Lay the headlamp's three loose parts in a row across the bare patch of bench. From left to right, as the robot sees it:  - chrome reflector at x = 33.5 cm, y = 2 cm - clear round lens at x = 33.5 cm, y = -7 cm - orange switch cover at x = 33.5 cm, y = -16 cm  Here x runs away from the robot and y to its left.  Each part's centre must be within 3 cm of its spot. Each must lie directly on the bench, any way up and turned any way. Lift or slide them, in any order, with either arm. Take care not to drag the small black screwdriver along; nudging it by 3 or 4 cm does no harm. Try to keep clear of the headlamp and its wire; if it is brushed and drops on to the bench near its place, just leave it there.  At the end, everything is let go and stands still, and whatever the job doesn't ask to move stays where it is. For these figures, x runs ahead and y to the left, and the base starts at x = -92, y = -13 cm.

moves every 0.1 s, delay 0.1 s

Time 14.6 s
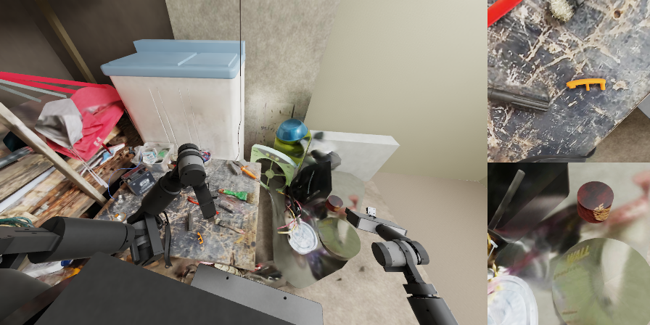C545 R630666337520566572595504469086e602627216 L462645329500600500546500411081e421614301 E516544

L482529481500496500494
L478539476500495500500e463521474
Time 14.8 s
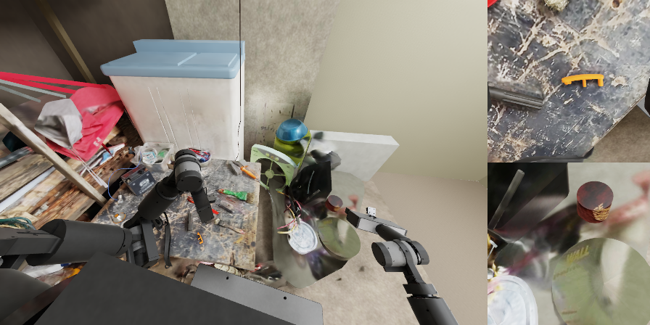C545 R630666337520566572595504469086e602627216 L459650326501600500547500412071e417617298 E516544

L477545476499495500500e459519471
L479546478499496501500
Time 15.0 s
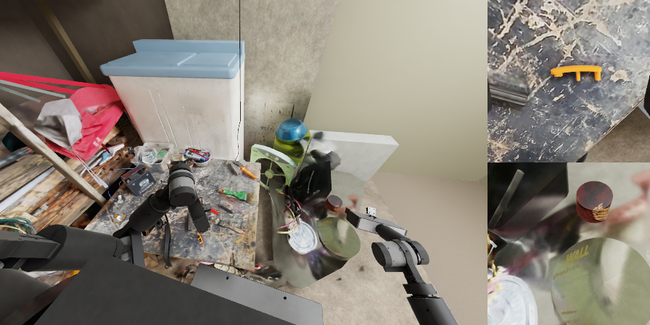C545 R630666337520566572595504469086e602627216 L454659322501600500551500414070e409622292 E516544

L488538487
L496529495
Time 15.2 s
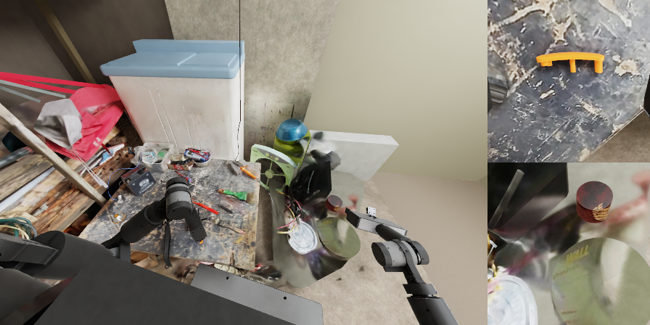C545 R630666337520566572595504469086e602627216 L451668318500600500553500415070e403625286 E516544

L499514500
L499503500
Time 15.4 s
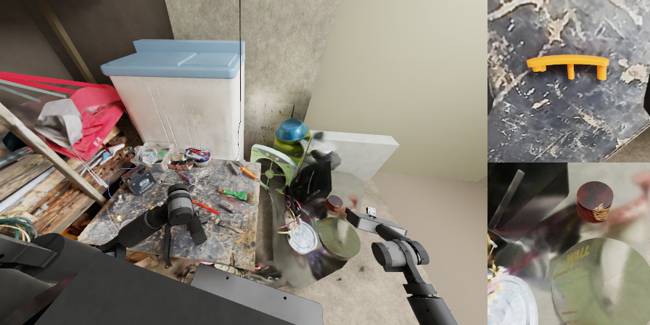C545 R630666337520566572595504469086e602627216 L450673317500600500553500415070e400625284 E516544

hold
hold
